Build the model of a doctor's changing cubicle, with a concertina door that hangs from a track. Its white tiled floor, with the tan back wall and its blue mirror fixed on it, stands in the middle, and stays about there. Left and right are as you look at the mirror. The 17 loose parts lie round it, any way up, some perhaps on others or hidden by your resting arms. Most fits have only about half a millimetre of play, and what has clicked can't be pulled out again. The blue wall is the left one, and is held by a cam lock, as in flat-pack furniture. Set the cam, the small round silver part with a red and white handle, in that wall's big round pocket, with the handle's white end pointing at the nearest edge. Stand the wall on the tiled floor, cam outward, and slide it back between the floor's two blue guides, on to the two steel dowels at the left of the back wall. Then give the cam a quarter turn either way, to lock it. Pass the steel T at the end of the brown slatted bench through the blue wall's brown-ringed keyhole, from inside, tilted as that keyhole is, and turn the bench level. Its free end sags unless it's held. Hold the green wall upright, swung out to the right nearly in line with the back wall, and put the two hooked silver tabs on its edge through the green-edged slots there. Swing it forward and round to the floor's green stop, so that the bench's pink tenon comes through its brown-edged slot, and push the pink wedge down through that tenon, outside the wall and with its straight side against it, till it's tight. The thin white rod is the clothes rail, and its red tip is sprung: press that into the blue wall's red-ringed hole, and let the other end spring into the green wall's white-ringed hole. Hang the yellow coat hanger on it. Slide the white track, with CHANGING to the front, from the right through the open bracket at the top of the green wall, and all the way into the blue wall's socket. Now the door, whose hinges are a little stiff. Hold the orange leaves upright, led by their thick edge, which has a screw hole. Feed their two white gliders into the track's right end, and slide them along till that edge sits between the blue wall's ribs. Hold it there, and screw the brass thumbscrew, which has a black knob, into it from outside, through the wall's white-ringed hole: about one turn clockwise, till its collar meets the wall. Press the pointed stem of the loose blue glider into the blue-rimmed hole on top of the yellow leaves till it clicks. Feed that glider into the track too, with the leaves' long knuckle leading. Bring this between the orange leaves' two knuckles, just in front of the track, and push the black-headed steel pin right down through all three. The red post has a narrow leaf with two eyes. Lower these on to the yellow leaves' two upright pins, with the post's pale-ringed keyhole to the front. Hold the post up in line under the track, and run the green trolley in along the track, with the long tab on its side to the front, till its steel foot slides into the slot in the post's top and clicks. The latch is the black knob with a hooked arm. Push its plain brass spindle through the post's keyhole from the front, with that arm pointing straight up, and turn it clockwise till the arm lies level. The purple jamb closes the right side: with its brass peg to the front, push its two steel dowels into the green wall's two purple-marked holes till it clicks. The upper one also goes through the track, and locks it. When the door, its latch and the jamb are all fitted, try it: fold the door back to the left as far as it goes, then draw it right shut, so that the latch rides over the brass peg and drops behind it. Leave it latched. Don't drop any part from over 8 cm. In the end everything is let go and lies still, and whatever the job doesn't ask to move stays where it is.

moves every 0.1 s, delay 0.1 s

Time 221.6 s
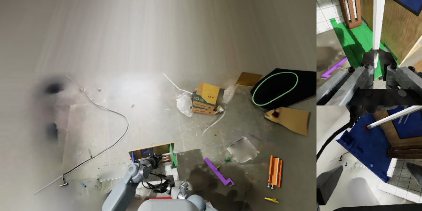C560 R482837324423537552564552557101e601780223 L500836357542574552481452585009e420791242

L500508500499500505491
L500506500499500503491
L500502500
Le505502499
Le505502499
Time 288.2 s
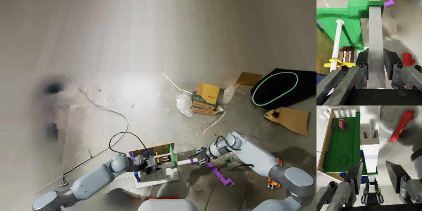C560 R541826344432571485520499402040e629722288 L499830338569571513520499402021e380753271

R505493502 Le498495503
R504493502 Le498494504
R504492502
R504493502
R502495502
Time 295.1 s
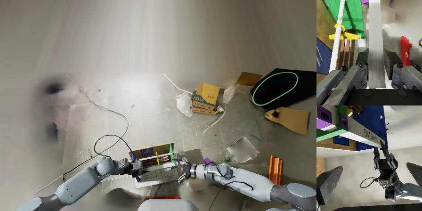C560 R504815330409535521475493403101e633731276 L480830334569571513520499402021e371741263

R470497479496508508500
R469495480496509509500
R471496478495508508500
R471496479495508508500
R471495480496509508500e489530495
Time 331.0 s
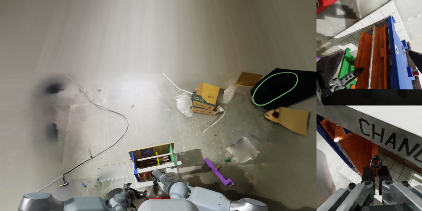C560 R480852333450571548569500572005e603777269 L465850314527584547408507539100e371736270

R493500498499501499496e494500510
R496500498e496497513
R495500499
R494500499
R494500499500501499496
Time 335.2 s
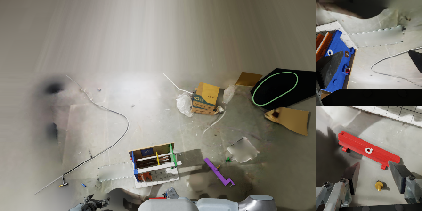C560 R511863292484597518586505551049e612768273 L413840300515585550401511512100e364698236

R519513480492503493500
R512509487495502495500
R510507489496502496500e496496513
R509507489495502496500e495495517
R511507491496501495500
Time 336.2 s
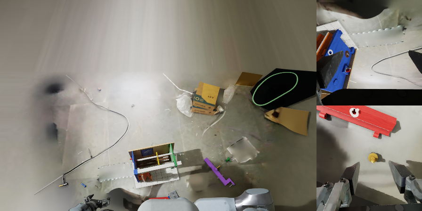C560 R521870281498600502589501545049e609767280 L413840300515585550401511512100e364698236

R505504495498501498500
R504503496
R502502498e497497507
R501501498e497497508
hold
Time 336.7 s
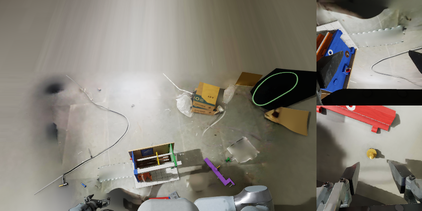C560 R522871279500600501590500544049e609766283 L413840300515585550401511512100e364698236

hold
hold
hold
R500512498500500498480
R500522497500500498480
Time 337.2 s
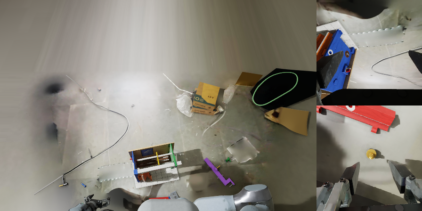C560 R522872279500600501590499544044e608766283 L413840300516585550401511512100e364698236

R501518497500499498486
R503516497
R501516498
R503516497e493503503
R502513499e493502504
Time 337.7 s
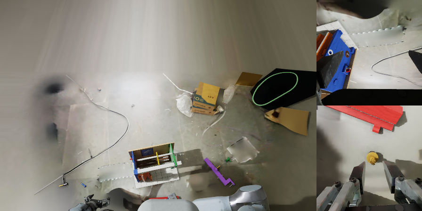C560 R522881278502600501589498545031e605769284 L413840300516585550401511512100e364698236

R501511501
R501509501
R501508500
R501506499
R501506499
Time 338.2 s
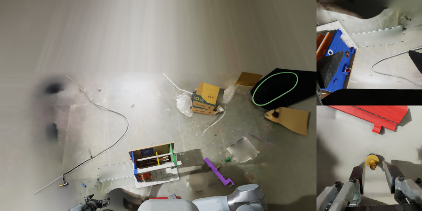C560 R523885279502600501589498545031e603770284 L413840300516585550401511512100e364698236

R501507499
R501506498
R501503499500500499470
R500501499500500499470
R500500499500500500480
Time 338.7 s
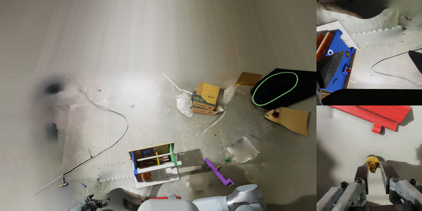C560 R522886279502600501589497545010e602770284 L413840300516585550401511512100e364698236

R501501499500500500491
R500501499500500500491
R500501499500500500491
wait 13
R501488499 L513498502495496495460
R501475499 L526497504490493490460
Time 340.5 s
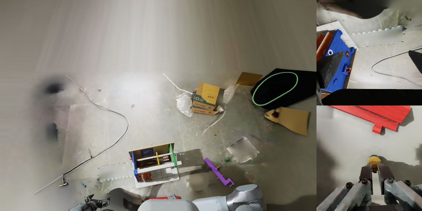C560 R523886278503600501589497545010e604769284 L414841298516587547401514508091e364699236

R496469504501501505491 L535492511490493488460
R492470511503502510491 L534492512490493488473
R493472515504503514491 L533492511490493488485
R491473517504503517491 L532493511490493489493
R492473518504503518491 L531493510489493489500
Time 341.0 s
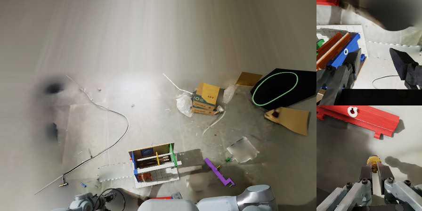C560 R520872283485599506590512542010e614760281 L432838301530591530407534489045e363703239

R492473518505503518491 L531493510489494489500
R493473517505503517491 L528493510489494489500
R493473516504504517491 L527494510489493489500
R494474517504504517491 L526494510489493490500
R494474518505503517491 L526494509489493490500
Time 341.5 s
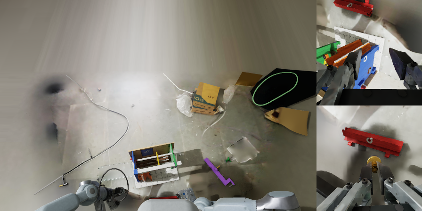C560 R516859291455588516585537539010e628747272 L450834302546587514419548468045e363710247

R495474517506503517491 L526494510489493489500
R496474516505504517491 L525495509488493489500
R498476515505504516491 L524496510488494489500
R498476516506503516491 L524495509489494489500
R498476515505503516491 L523496509489493490500
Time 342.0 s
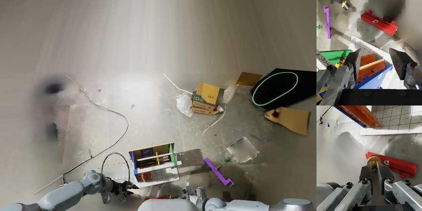C560 R512844299431567527571558540010e635739265 L465830305564577501435555447045e364717257

R499477515505503516491 L524496508488493490500
R499476515506503516491 L525496508488494489500
R499477515506503516491 L524496508488494489500
R498477514506503516491 L524497508487494490500
R498478513507503516491 L524497507487494490500
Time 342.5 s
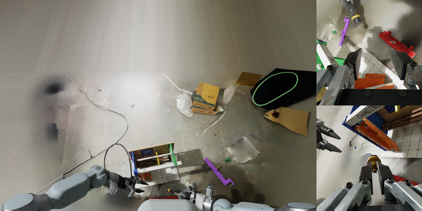C560 R510830307416539537553572544010e636737261 L480826308579561493454551428045e367725266

R499488507504501509491e499507494 L513500504493497494500e505514507
R501500503e500504495 L510501503494497495500e504513504
L514498504492496494500
L516498504492497494500
L507501503496498497500
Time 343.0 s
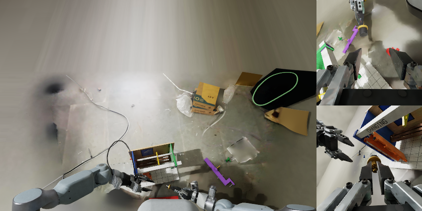C560 R510827309414531540548574546010e636739260 L490824309586549490465545418045e370731271

L505502502497498497500
L506500502496498496500
L507500502496498497500
L505501501496498498500
L505502500496499498500
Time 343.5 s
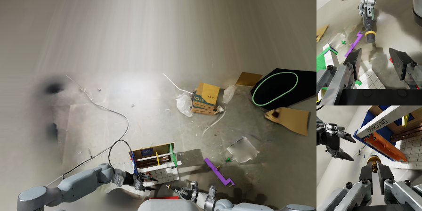C560 R510827309413531539548574546010e636739260 L493823311590543490470541414045e372734273

L505502501496499498500
L505501501497499498500
L502502500
L499503499
L498502500
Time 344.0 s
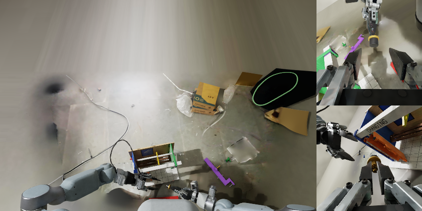C560 R510827309414531539548574546010e636739260 L496822311591540489472539412045e373736275

L499502500
L499502500
L498502500
L498502500
L498502500
L498502500
L498502500
L499502500
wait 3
L510507500499499499495
L519513500498498499495
L515510498
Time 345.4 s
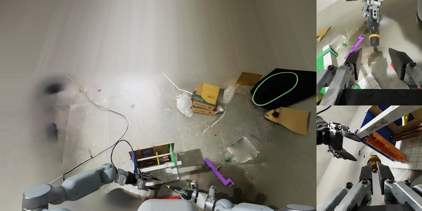C560 R510827309414531539548574546010e636739260 L500825311591539490474538411041e374738276

L512508499
L513509501500498500500
L515508499
L511507498
L509505500
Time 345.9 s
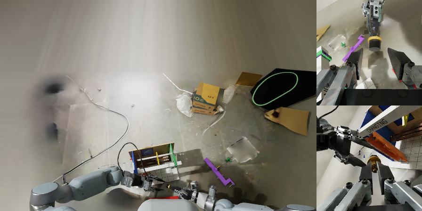C560 R510827309414531539548574546010e636739260 L506829310592539491476537410040e378742279

L508504500
L507504500
L505503500
L505503500e502507497
L506504500e503508497
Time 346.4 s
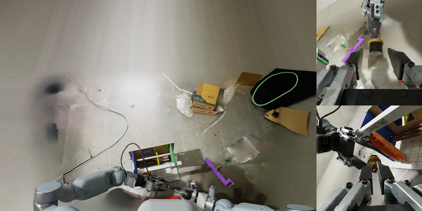C560 R510827309414531539548574546010e636739260 L509830310591539491475537410040e379745280

L505502500
L502501501500500500460
L500500501500500500460
L500500501500500500471
L500500500500500500480
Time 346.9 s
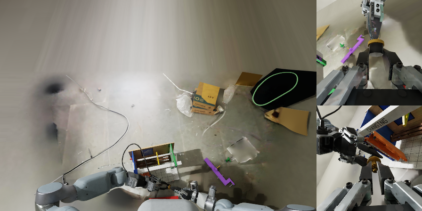C560 R510827308413531539548575547010e636739260 L510831310592539491475537410020e380747280

L500500500500500500480
L500500500500500500480
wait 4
R500500500500500500521
R500500500500500500521
R500500500500500500517
R500500500500500500505
hold
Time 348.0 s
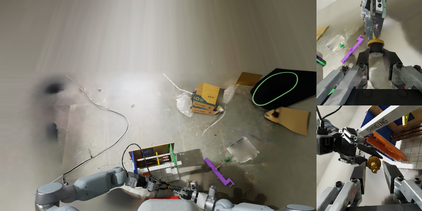C560 R510827309413531539548574547029e636739260 L510831310592539491475537410020e380746279

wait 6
L490504498497498501490
L479508494495497502490
L469514491492495504490
L467516490489493504490
L475513493491495503490
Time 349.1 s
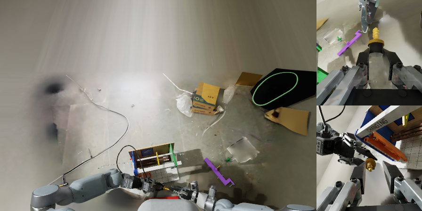C560 R510827309413531539548574547029e636739260 L500835308591542493481526405020e377743276

L475514493491495503490
L471515494490493504490
L471516493490494504490
L471515496490495504490
L469514498489494505490
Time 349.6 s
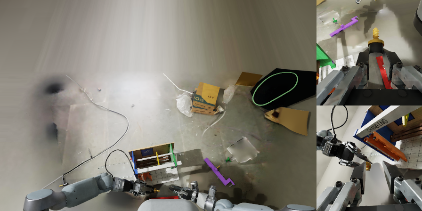C560 R510827309413531539548574547029e636739260 L487841306589546495489509401020e373740272

L473513500492495504490
L474512503492496504490
L471513506489496504490
L473512507491496504490
L472514510491496505490e501503499
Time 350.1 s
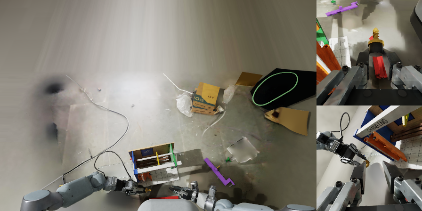C560 R510827309413531539548574547029e636739260 L473847308585552494498491400020e373738271

L471514511489496505490e502505501
L474512513491496504490
L473513512490497504490
L470514513488497505490
L470514515489497505490
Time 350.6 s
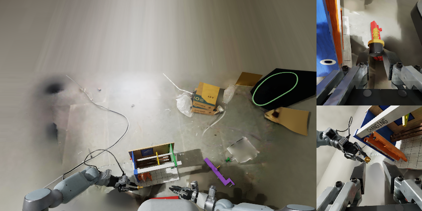C560 R510827309413531539548574547029e636739260 L460853313581556487504471404020e374740273

L470513515489496505490
L469514516488496505490
L472512514491496505490
L481512521491495505490
L489511526489495505490
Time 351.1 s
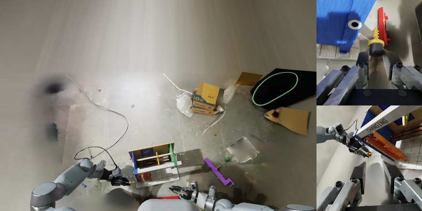C560 R510827309413531539548574547029e636738259 L447859320578560481514454412020e378744279

R512496495 L496507521494497503490
R524491490 L496502510
R528491488 L496501500
R522492487
R517494490
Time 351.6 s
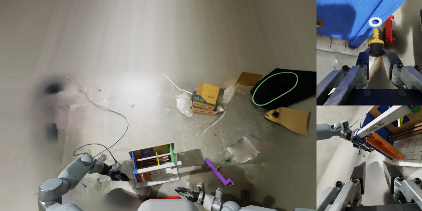C560 R520824305414531540548574547029e639732256 L447861326577561480517450415020e382747283

R506498495505496497496
R497502500511493493500
R493503504514491492500
R491502505514491492500
R492502506513492492500
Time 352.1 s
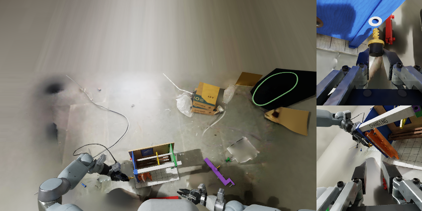C560 R520825304413535535549558564026e640729255 L447861325577561480517450415020e382747283

R492501505512492493500
R494500504509494495500
R494501505509494495500
R493502504510493494500
R493501505509494495500
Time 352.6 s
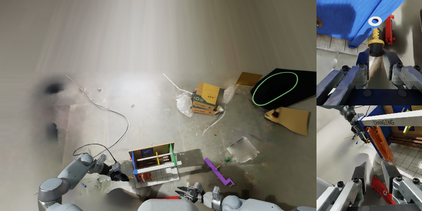C560 R517827306414540531546539580026e639730257 L447861325577561480517450415020e382747283

R496499503505497498500
R498499501
hold
hold
R496501502506496496500
R494503504512493492500
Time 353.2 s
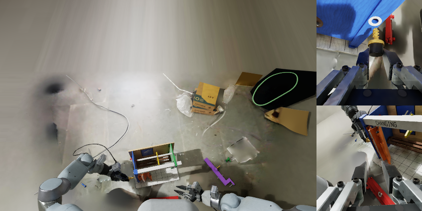C560 R516827306414542529544531584026e639731258 L447861325577561480517450415020e382747283

R492502506514491492500
R491502505515491492500
R492503506515492492500
R491502505514491492500
R492503505514491492500
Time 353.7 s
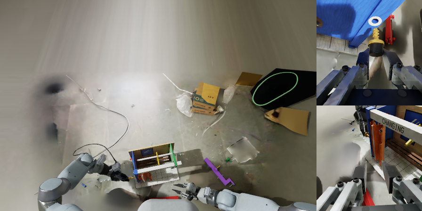C560 R513830308417548527532501595026e638733261 L447861325577561480517450415020e382747283

R492502506515492492500
R492502505515492492500
R491502504515491492500
R492503504514491492500
R492503504514492492500
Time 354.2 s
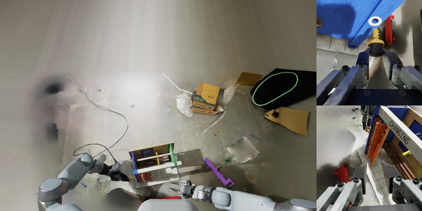C560 R509832311421554528514471595026e636735264 L447861325577561480517450415020e382747283

R492503504515492492500
R492503502515492492500
R492503502515492492500
R492503502515492492500
R492503503514492493500
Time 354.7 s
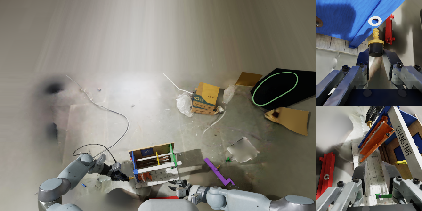C560 R506834314425558533494445583026e634738268 L447861325577561480517450415020e382747283

R492504503514492492500
R493504503515492492500
R492503502515492492500
R493504502515492492500
R492504502515492492500
